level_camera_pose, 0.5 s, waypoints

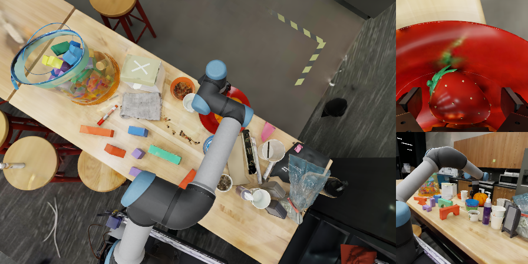R 98 1048 277, 11 98 -13, 76 0 65, 74. Camera 1078, 0 99 11, 100 0 0
R525762319511598487576500565074

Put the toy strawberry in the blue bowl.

R525762319511598486576500565011
